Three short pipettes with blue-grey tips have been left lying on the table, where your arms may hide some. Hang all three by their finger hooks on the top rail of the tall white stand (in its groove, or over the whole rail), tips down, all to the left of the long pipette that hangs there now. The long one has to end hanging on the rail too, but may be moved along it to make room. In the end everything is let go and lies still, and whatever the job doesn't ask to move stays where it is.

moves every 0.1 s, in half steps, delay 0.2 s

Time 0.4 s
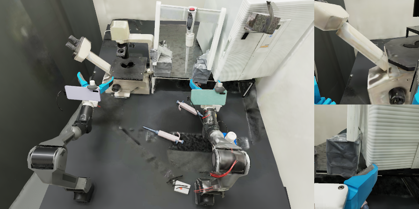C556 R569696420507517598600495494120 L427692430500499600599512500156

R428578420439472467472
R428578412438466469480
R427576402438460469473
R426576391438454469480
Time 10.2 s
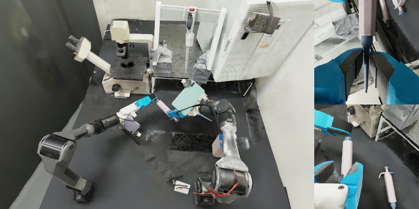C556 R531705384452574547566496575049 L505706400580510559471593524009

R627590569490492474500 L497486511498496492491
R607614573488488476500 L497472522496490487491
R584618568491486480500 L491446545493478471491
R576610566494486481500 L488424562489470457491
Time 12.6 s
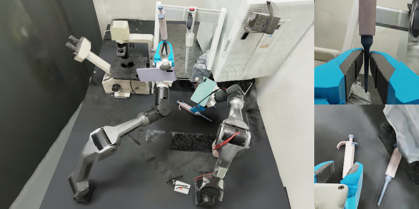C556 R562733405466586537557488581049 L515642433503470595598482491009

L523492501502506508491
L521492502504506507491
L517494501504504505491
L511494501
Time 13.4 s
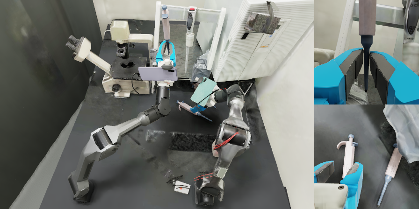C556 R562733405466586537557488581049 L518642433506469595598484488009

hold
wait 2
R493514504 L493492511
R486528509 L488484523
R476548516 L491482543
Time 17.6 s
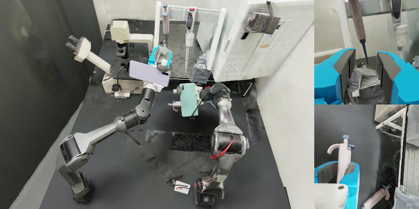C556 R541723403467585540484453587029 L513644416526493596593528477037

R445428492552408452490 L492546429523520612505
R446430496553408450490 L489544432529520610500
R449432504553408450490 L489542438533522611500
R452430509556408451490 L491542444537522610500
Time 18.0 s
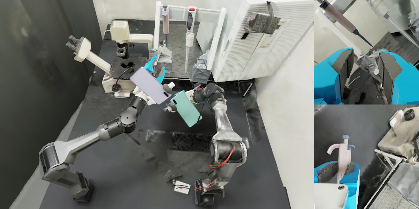C556 R531716401465583544433445551029 L507651405535502594557579477043

R454426519558410452490 L493538452541522609500
R453420525562412451490 L492536461543522610500
R454414533565414452490 L493532471545520609500
R454410540566414452490 L490530480547518609500
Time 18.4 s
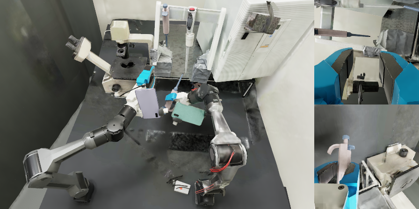C556 R523712401462581545408460495029 L501658397541507591499600493043

R453408544569416453490 L487528492549514608500
R454412546571416452490 L488526495551514608500
R458420545566426456490 L493522498547514601500
R463426541560434458490 L495518497544514593500
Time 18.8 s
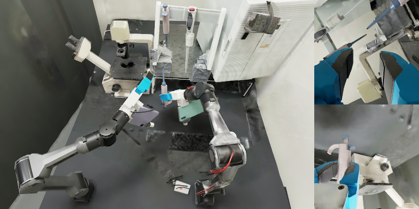C556 R514704404458575550419493442029 L496664396543509590443580519043

R472432536549452468490 L501512497536512573500
R480438529541464477490 L507510496526510555500
R489444525528480489490 L513506496514508531500
R496450520520492496490 L517504495507508517500
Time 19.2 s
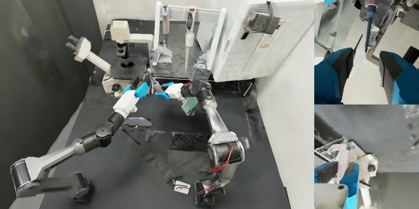C556 R509701408455572553443522421029 L491666397542510590416543534043

R497454516513498500490 L515504495502506508500
R499452515511500503490 L517504495501506504500
R499454515511502503490 L517504495501506504500
R498456513511502503490 L515504495501506502500
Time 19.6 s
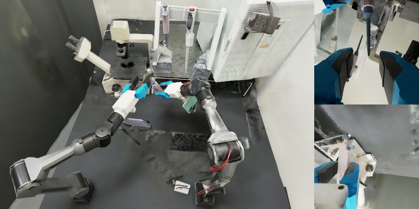C556 R509700409454571553447526419029 L491666397542510590414537536043

R499462511509502503490 L513504496
R501468508509502501490 L511502496
R502476506507500502490 L506500500
R501486502
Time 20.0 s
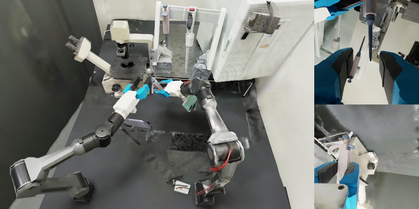C556 R508696410454569556447529420029 L493667396545510589415536538043

R500496500
hold
hold
hold
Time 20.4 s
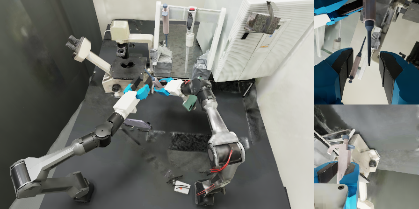C556 R508695410454568557447530421029 L493667396545510589415536539043

hold
hold
R502504499
hold
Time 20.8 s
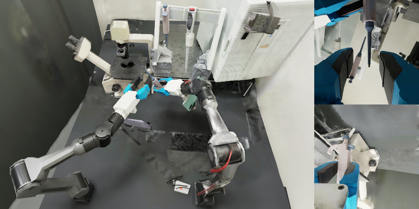C556 R508695410453568557447530421029 L493667396545511589415536539043

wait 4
L498498501502500499500
L497496503504500499500
L497496509507500496500
L499502515509500495500
L507520527508502498500
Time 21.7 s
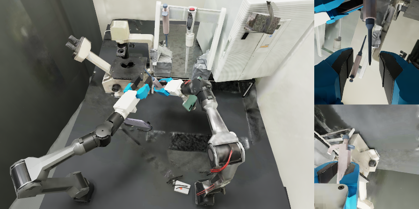C556 R508695410453568557447530421029 L493665397545507589415535540043

L513532536
L518530543
L518520545
L517508539
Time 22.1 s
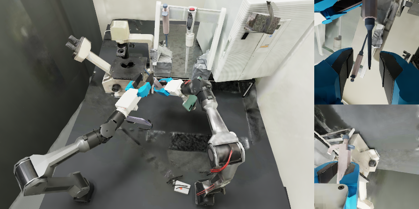C556 R508695410453568557447530421029 L495668402547504588416534543043

L513494534
L504488520503498495460
L499490511501498496460
L495492504501498496472
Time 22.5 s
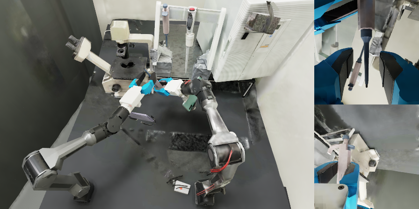C556 R508695410453568557447530421029 L498671408547506588416533543027

L493490504501498497492
L492490502501498496492
L494490502501498496492
R500500500499500498523 L494492502
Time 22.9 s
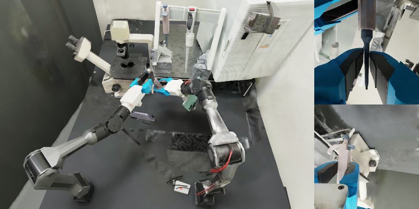C556 R508695410453568557447530421029 L499671408547506588416533543008

R500500500499500498523 L492492502
R500500500500500500518 L494492502
L496492501
L496492501
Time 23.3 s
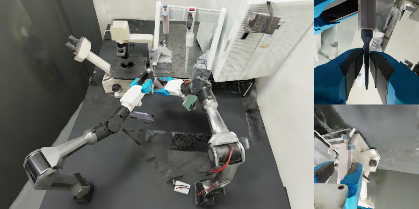C556 R508694411453567557447530421050 L498671409547506588417535542008

R499504496 L496494501
L496494501
R505496490 L496494501
R510490484 L496496501
R519480473497500499500 L496496501
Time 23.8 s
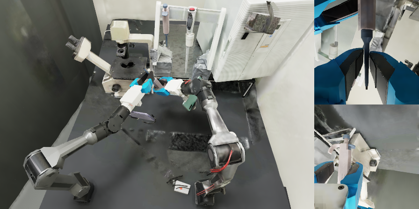C556 R508694411453567558447531421050 L498671408547505588417535542008

R524476463 L498496501
R544478459490504501500 L504492492507500508492
R561478460486510502500 L510488484514502519492
R584512480480522509500 L522478470527504538492
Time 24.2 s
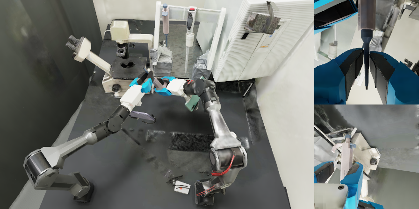C556 R512689407454567558446531421050 L498670409546505588416534542008

R593542496473530515500 L530476457533504550492
R598572511469538520505 L538470442545504568492
R597590515465540524505 L542470434552502578492
R594602518466540525500 L544470434556500585492
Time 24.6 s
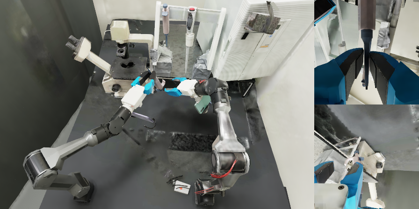C556 R528691407460570558433520429052 L502665404548500588413504548008

R595602520468542525500 L544470434558500589492
R593598523472542526500 L543470442559496588492
R596594531477542526500 L544468448561494588492
R599590534482540523500 L540466466563490587492
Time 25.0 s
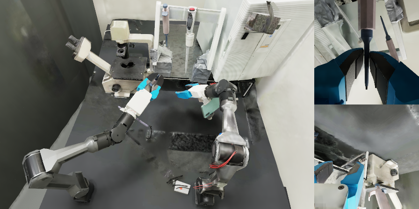C556 R544706410464575555416500445054 L509659394551495586425448541008

R599590536485538519500 L539470483564488589492
R601586539493532513500 L540480502564484589492
R602582543498526507500 L544484513564482591492
R601572548508510491500 L543486524564478591492
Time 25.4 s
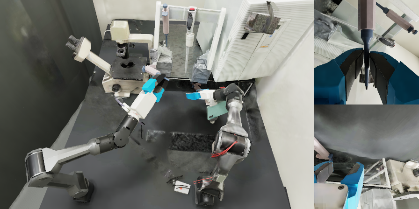C556 R561720416469576557407487465054 L513652392550489586460409512008

R599564553514498477500 L538486534564476591492
R585550551516488470500 L529488545566472590492
R573540546516484470500 L525488553566470588492
R554526537513486475500 L523488558566468588492
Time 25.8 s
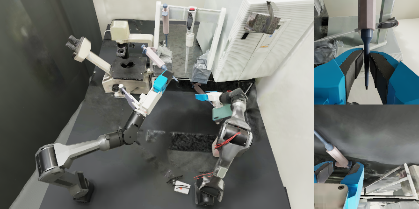C556 R577731424477575562405498468054 L520649396549482586510404475008

R541518529509488481500 L522486562563466587492
R522512516505494490500 L521486567563464587492
R511508507 L520486571565462586492
R505508503 L520488577565462584492
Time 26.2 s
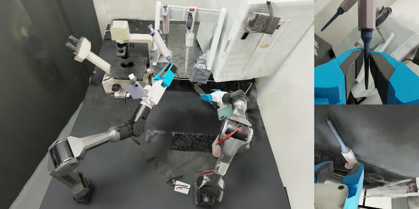C556 R584734429482574565408512462054 L524647408544474586558435450008

R502510499 L518490584562462583492
R501510497 L516490583551468570492
R501510497 L514490577543474556492
R501508497 L514494563525484532492
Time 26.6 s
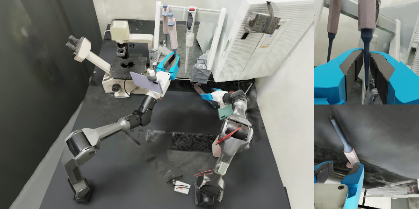C556 R585733430483573566408513462054 L528645421543465583586488450008

R499506498 L512500551511494515492
R499504498 L511504528502498508492
L507504510
L506502500
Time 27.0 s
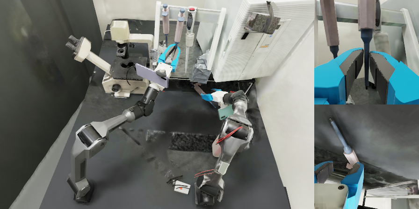C556 R585734430482574565408512462054 L529645431542461582590505456008

L504502499
L504500499
L504500499
L504500499
hold
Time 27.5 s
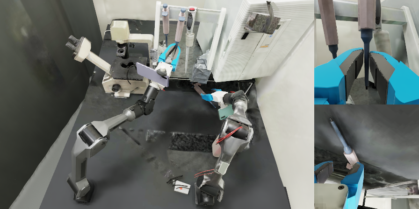C556 R585734430482574565408512462054 L529645431543462582590505456008

hold
hold
hold
hold
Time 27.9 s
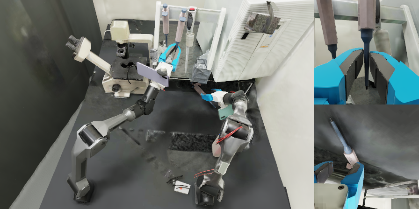C556 R585734430482574565408512462054 L530645432543462582590506456008

R491510511 L501488508
R486520521500502500500 L497478518
R480536536 L498474539
R480546548 L495478558499500498492
R486540548 L499496563
R493530544 L502514565
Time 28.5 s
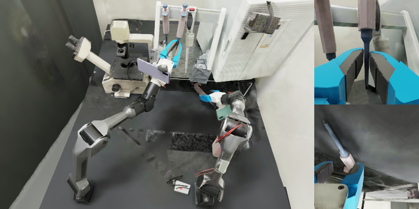C556 R582741432482575564408511461054 L531639435543460581589505455008

R498516539503504497500 L503520556
R499510536505504496500 L506518544
R500508525503502497496 L506516534
R502510514501502497495 L503516530
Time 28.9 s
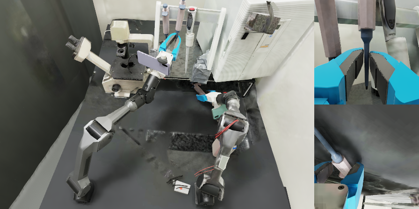C556 R581746438483574565408511463054 L530640445543461582589505456008

R501510508500500500460 L499522523
R500510506499502498460 L497530518
R501508504501500497465 L494540514
R499508503499500498472 L493546511
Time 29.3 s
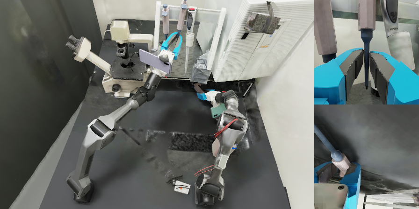C556 R581746440483573566408511463029 L532641447544461581589506455008

R501510502499500498472 L492552509
R501508502499502498472 L492552507
R503508501 L492538507497498499518
R502508499 L494528506498498501518
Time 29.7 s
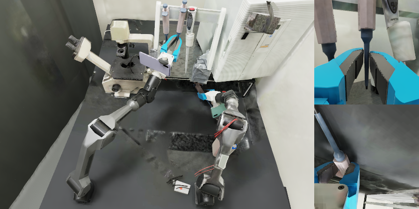C556 R581746440483573566408512463029 L532646447543461581589505455008

R501508497 L494518506497500499512
R499508496 L496520508
R498508494 L496522508
R498506494 L496524508
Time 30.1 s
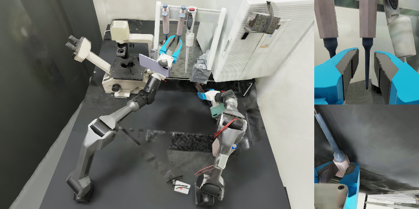C556 R581746441484573567408513464029 L531647447543460581589505455024

R498506494 L492528501
R498506494 L491526490
R499488490 L486522475
R501472483 L480512464
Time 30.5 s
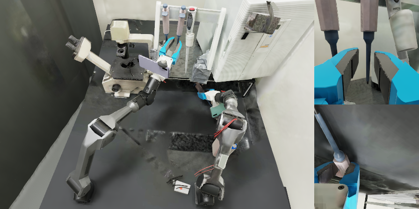C556 R581746441484573567408513464029 L530651447543462582589505455024

R496440459498500507490 L477506455502500499505
R491410440498500513490 L477506447502500499505
R458398413497490518490 L497512425497508499508
R426394400498480520490 L517518409495514497506
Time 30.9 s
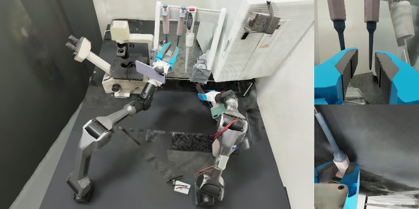C556 R580745434483576563407509464029 L526655441542463583590505456029

R394398405505456503490 L526536385474528485508
R372404413513436489490 L527550368457540472505
R363386432528432483490 L519562362441546458507
R361370445537434484490 L510572365430546451506
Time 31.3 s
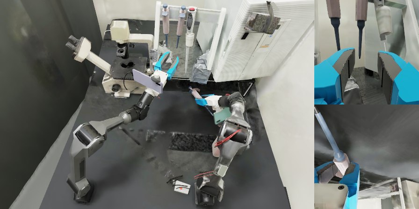C556 R568734416469577556415503448029 L527661424550470581584494446039

R369344464540458500490 L506582366421544449500
R377326476540478515490 L502590367417542451500
R387312488536500535490 L500586374421536456500
R393306494534512548490 L497580384426530458500
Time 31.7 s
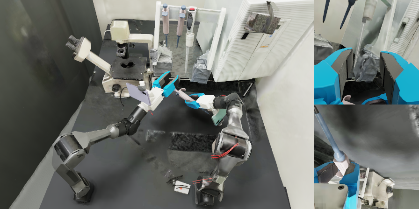C556 R548717408457569558432517428029 L526671402563486577562450440044

R405306505524526568490 L499562410442522470500
R414308513516534583490 L500548433455516477500
R430330518504536587490 L499530463473510488500
R448348521499534584490 L502518480486504494500
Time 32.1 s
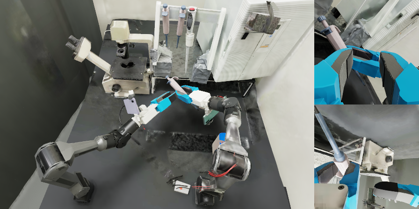C556 R533693407447548570421501439029 L525681386571498571542421455044

R468376519498526568490 L503512491491502499500
R480398515500520552490 L505510494
R488420508505512530490 L503510495
R493434504509506516490 L501510497
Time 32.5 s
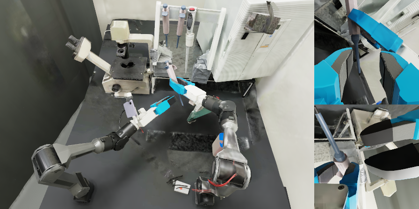C556 R526679410445532577418466455029 L525682384572499570539418458044

R494440500513502507490 L501506497
R493442498512500505490 L501504497
R493444498512500505490
R493444498514500504490
